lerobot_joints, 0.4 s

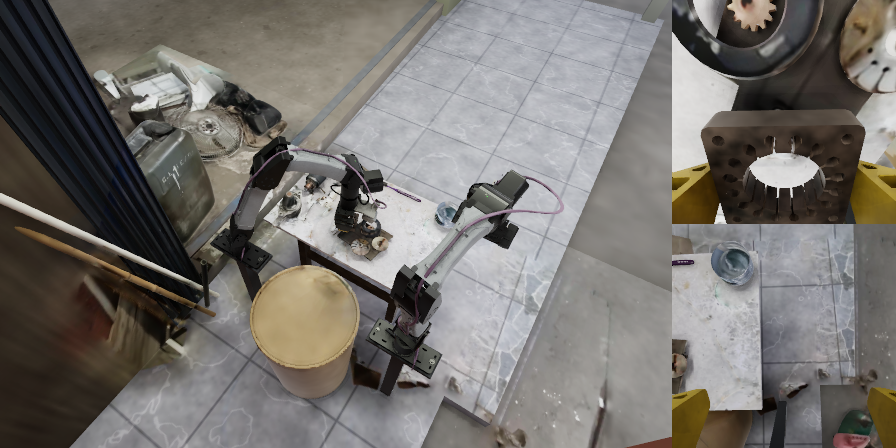R joints -13 77 98 -84 -6 -11, 274 -354 320, 47 0 -88, -1 -100 -1, 94. L joints -44 116 89 -65 0 27, 267 52 74, -2 3 -100, -95 -33 1, 69. Camera -443 -361 1172, 50 32 -81, 54 -84 0
{"right_j1.pos": -12.8, "right_j2.pos": 77.2, "right_j3.pos": 97.9, "right_j4.pos": -83.6, "right_j5.pos": -6.1, "right_j6.pos": -10.7, "right_grip.pos": 100, "left_j1.pos": -44.1, "left_j2.pos": 115.9, "left_j3.pos": 89.1, "left_j4.pos": -65.2, "left_j5.pos": -0.3, "left_j6.pos": 26.7, "left_grip.pos": 73}

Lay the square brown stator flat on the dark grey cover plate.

{"right_j1.pos": -12.8, "right_j2.pos": 77.2, "right_j3.pos": 97.9, "right_j4.pos": -83.6, "right_j5.pos": -6.1, "right_j6.pos": -10.7, "right_grip.pos": 100, "left_j1.pos": -44.4, "left_j2.pos": 115.9, "left_j3.pos": 89.9, "left_j4.pos": -65.9, "left_j5.pos": 0.1, "left_j6.pos": 21.5, "left_grip.pos": 58}
